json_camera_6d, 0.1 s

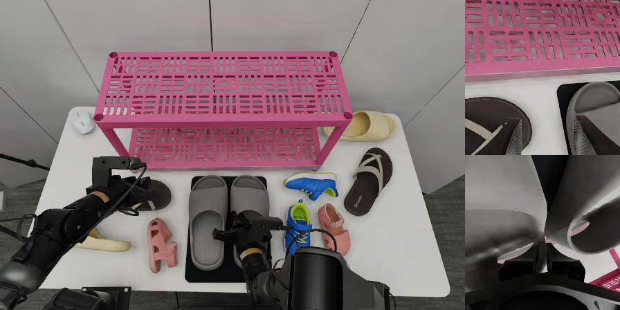R 11 172 823, -25 -54 80, -91 -15 -39, 9. L -222 63 694, 27 -25 93, 96 2 -28, 32. Camera 866, 1 -46 -89
{"right": {"position": [0.011, 0.172, 0.823], "rotation": [-0.334, 0.826, 0.454, -0.909, -0.154, -0.387], "gripper": 0.009}, "left": {"position": [-0.222, 0.063, 0.694], "rotation": [-0.054, -0.967, -0.247, 0.961, 0.018, -0.277], "gripper": 0.032}}

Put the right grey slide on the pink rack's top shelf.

{"right": {"position": [0.012, 0.162, 0.801], "rotation": [-0.333, 0.829, 0.449, -0.909, -0.157, -0.386], "gripper": 0.000}, "left": {"position": [-0.222, 0.063, 0.694], "rotation": [-0.054, -0.968, -0.246, 0.960, 0.017, -0.278], "gripper": 0.032}}
